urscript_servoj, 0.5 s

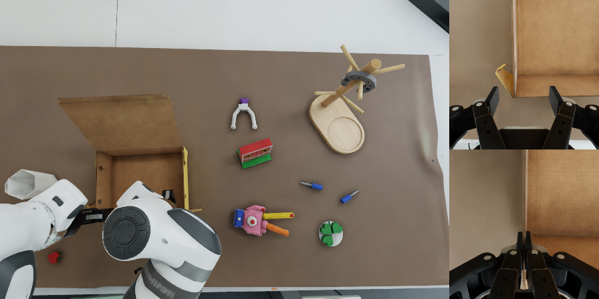R joints 34 25 21 -96 -8 118 -35, 381 127 82, -5 0 -100, 100 7 -5, 4. L joints -1 -27 -14 -148 -10 122 -8, 386 324 119, -1 -4 -100, 7 -100 4, 70. Camera 462 0 751, 15 -2 -99, 1 -100 2
servoj([0.5988, 0.4350, 0.3746, -1.6720, -0.1404, 2.0523, -0.6172]) # right
rq_move(244) # right
servoj([-0.0109, -0.4775, -0.2434, -2.5860, -0.1696, 2.1360, -0.1470]) # left
rq_move(52) # left

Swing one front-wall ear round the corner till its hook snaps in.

servoj([0.5990, 0.4350, 0.3734, -1.6731, -0.1403, 2.0523, -0.6146]) # right
rq_move(254) # right
servoj([0.0039, -0.4970, -0.2446, -2.5891, -0.1307, 2.1186, -0.1544]) # left
rq_move(50) # left
